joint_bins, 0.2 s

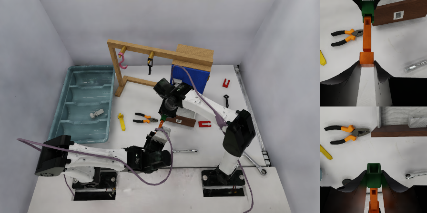R joints 45 101 89 -60 11 65, 274 -33 160, 36 9 -93, -34 -92 -22, 23. L joints -88 81 48 -18 -63 -34, 156 12 159, 90 -25 -35, -34 -92 -20, 23. Camera -167 10 942, 53 -2 -85, -2 -100 1

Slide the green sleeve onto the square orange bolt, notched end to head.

130 127 127 128 129 130 0 128 128 128 128 128 128 0
